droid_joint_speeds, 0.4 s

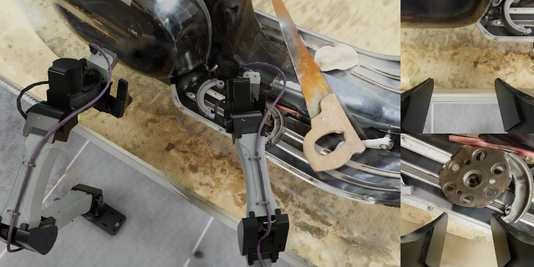R joints 37 124 123 -53 15 9, 447 4 401, 62 13 -78, 35 -93 12, 59. L joints 15 59 75 -51 13 8, 278 322 528, 83 0 -55, 0 -100 1, 87. Camera -4 -111 1336, 34 20 -92, 51 -86 0

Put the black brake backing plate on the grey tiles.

[-0.01, 0.10, 0.09, 0.04, -0.01, -0.06, 0.33, 0.00, 0.00, 0.00, 0.00, 0.00, 0.00, 0.00]
